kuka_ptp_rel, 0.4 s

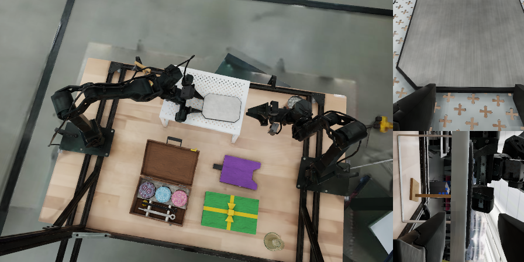R joints -55 104 21 84 -58 -90, 187 -155 158, -5 100 0, 0 0 100, 34. L joints 35 95 56 0 27 21, 183 44 164, 1 -84 -54, -100 0 0, 50. Camera -198 -5 1147, 27 4 -96, 16 -99 0

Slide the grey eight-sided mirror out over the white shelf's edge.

R: GRIP(33.7)
L: PTP_REL {A1 -2.41, A2 3.41, A3 3.67, A4 0.53, A5 -2.42, A6 -1.89}
